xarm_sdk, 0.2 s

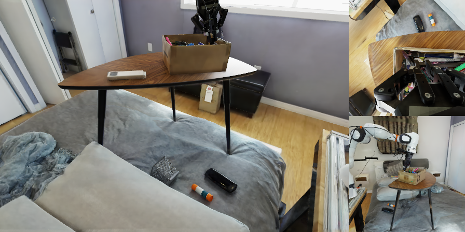R 587 -86 121, -29 1 -96, 61 77 -18, 14. Camera 291 546 259, 48 -65 -59, -80 -60 1
arm.set_servo_cartesian([587.1, -85.7, 121.2, -169.6, -13.3, 139.2])
arm.set_gripper_position(144)

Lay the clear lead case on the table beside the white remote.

arm.set_servo_cartesian([595.3, -59.4, 173.8, -170.7, -5.5, 139.7])
arm.set_gripper_position(0)
